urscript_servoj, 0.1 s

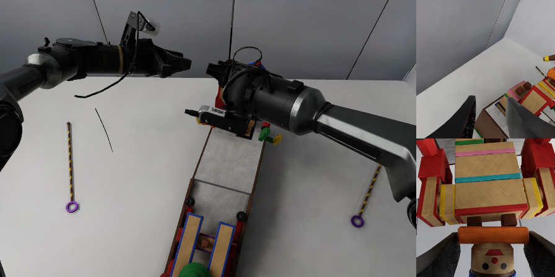R joints 46 107 -85 -53 55 -87, 424 -78 229, 76 -15 -63, 31 94 15, 59. L joints -6 120 -88 -85 54 87, 495 71 221, 40 -84 -36, -77 -52 36, 26. Camera -35 5 665, 58 1 -81, 1 -100 0
servoj([0.8077, 1.8702, -1.4921, -0.9291, 0.9514, -1.5111]) # right
rq_move(93) # right
servoj([-0.1032, 2.0867, -1.5356, -1.4847, 0.9499, 1.5139]) # left
rq_move(183) # left

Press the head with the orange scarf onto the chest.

servoj([0.8068, 1.8525, -1.4857, -0.9467, 0.9380, -1.5069]) # right
rq_move(131) # right
